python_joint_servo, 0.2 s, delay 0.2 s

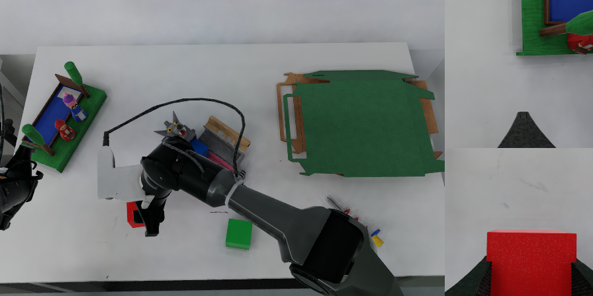R joints 58 125 -111 17 64 -47, 220 163 107, -7 38 -92, 99 15 -1, 47. L joints 18 63 -45 -8 47 -50, 253 361 160, 46 10 -88, 85 -33 41, 0. Camera 4 -3 850, 42 1 -91, 0 -100 -1
right.servo_j([1.013, 2.190, -1.936, 0.288, 1.112, -0.812])
right.gripper.move(0.047)
left.servo_j([0.315, 1.095, -0.779, -0.134, 0.824, -0.871])
left.gripper.move(0.000)

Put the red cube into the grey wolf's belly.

right.servo_j([0.927, 2.076, -1.826, 0.212, 1.085, -0.636])
right.gripper.move(0.003)
